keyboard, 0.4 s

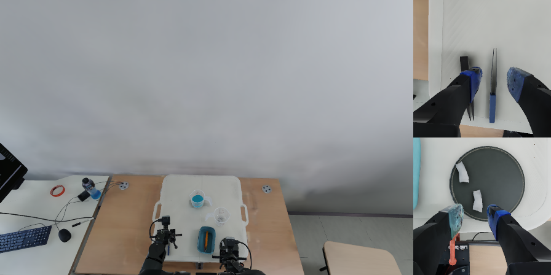R 150 1186 310, 2 83 56, 100 0 -5, 24. L -178 1189 389, -4 93 36, 100 1 9, 27. Camera 1238, 2 72 70, 100 -3 0

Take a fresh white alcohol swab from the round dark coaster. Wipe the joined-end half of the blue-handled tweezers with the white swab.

R> f7 e2 l1 L> a1 f10
